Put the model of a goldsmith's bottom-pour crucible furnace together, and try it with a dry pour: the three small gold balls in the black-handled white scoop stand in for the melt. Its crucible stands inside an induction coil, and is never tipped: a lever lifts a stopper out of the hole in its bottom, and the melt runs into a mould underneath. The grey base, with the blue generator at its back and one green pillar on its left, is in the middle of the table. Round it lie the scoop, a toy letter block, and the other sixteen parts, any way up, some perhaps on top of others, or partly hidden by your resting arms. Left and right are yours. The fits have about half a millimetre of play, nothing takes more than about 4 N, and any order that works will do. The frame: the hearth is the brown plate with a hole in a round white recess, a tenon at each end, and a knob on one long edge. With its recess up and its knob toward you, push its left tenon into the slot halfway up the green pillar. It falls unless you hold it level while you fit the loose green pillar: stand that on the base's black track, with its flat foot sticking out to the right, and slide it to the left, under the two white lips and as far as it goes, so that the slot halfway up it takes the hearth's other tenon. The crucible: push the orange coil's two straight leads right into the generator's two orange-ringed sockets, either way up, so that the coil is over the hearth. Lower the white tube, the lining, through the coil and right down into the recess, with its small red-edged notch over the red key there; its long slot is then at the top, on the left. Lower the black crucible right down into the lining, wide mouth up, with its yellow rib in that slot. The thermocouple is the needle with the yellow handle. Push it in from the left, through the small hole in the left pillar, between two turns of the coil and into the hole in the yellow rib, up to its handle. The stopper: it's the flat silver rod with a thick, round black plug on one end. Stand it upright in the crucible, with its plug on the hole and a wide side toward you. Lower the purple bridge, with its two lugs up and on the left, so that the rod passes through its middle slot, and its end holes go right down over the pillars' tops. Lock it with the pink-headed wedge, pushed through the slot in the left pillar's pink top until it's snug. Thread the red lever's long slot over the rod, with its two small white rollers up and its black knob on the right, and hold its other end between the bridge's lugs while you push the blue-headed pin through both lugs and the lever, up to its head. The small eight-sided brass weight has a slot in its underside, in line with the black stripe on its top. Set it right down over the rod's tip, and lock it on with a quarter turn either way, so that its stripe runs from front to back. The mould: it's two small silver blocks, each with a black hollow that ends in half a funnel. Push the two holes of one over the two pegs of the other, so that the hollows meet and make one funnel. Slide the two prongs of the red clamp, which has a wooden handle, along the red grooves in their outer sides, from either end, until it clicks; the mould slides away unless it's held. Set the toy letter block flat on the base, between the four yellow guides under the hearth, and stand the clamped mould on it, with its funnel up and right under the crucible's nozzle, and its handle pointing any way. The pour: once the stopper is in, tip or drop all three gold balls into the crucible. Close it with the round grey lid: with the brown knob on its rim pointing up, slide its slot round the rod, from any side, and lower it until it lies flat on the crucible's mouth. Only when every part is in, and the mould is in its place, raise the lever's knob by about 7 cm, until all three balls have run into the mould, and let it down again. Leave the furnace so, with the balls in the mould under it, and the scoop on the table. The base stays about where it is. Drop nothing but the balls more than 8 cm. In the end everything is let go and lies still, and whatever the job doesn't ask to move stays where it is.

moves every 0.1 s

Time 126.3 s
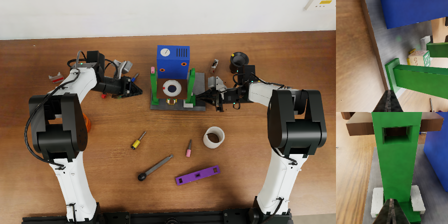C568 R527683336405530507509505599002 L475685343580559511560423478002

R507493507505499501500
R505494508506498501500
R502495507506498501500
R501496508506499502500
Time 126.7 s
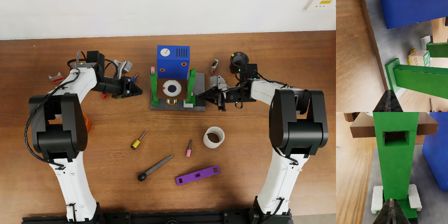C568 R528682337405530507509503600002 L475685343580559511560423478002

R501498507504499502500
R501498505
R501499504
R500502502
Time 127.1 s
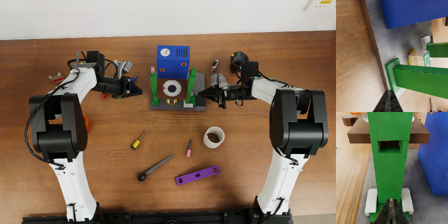C568 R528680338404528508508499600002 L475685343580559511560423478002

R500505500
R500506499
R500506499
R500504499
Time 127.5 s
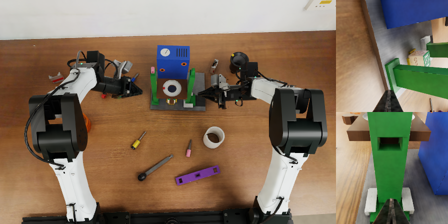C568 R528681338404528508508500600002 L475685343580559511560423478002

hold
hold
hold
R499492498499501499540 L497493500503501499500
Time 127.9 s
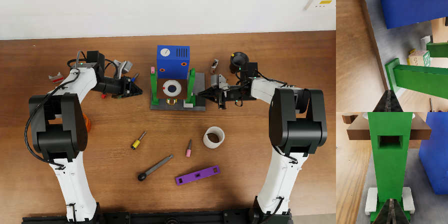C568 R528681338404528507508500600013 L475685343580559511560423478002

R498484496497502498540 L495486499505503499500
R497464488495504496540 L490471496512505498500
R495443480494505495540 L485456496520507498500
R495428472494507494540 L482441496527509498500
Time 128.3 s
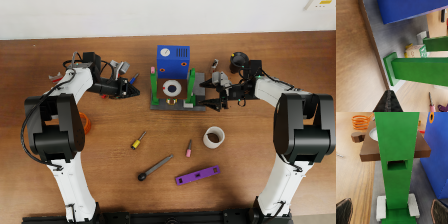C568 R528671336405530510511504599080 L472682341582557511557423472002

R495428467493509494527 L482430494531510498500
R495439460490510494513 L484428492534511499500
R495448455487511494500 L485431489534511499500
R495461457488510495500 L487436486533510500500
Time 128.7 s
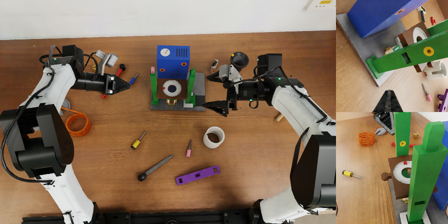C568 R528648325408534517521509597099 L466664339584551518552432448002

R496469460490510495500 L487438484533510500500
R496485472491507496500 L488440482532509501500
R496497481492505497500 L489442481533508501500
R497505488494503498500 L493454485526507501500
